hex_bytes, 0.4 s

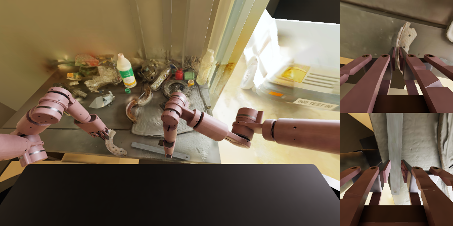R 4 622 189, 1 100 0, 23 0 97, 23. L -352 594 260, -1 100 0, 99 1 17, 7. Base. Head 0 54. Camera 645, 0 81 58, 100 0 0

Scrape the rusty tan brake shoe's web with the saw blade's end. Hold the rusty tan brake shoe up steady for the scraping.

70F92B5587F87E3728FFF7F48D96007F48058A1FFF800800804800800
